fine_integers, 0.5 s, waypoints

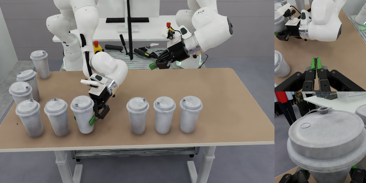R 770 -220 73, 84 -47 -26, -49 -87 0, 68. L 606 74 225, -15 -81 -57, -98 18 0, 0. Camera 1487 -26 729, -81 3 -58, 4 100 0
77014,-22034,7268,22045,-5759,16901,6815,60605,7408,22504,14658,-17526,7716,0

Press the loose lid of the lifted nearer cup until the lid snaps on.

77011,-22004,6212,22055,-5761,16884,2899,60567,7373,22445,14650,-17551,7695,13
